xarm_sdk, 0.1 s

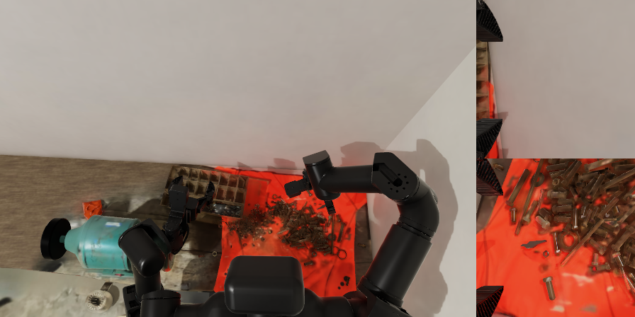R 413 -310 91, -7 -34 -94, 99 13 -12, 105. L 443 177 258, 88 -22 -43, -24 -97 -1, 93. Camera 16 56 1249, 45 -2 -89, -5 -100 0
right.set_servo_cartesian([412.5, -309.8, 90.7, -173.0, 18.8, 99.6])
right.set_gripper_position(850)
left.set_servo_cartesian([443.3, 176.6, 258.3, -179.3, -64.6, -14.6])
left.set_gripper_position(749)

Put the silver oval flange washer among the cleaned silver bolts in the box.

right.set_servo_cartesian([412.6, -309.9, 90.9, -173.0, 18.9, 99.7])
right.set_gripper_position(848)
left.set_servo_cartesian([414.0, 159.4, 233.8, -180.7, -56.6, -15.9])
left.set_gripper_position(693)
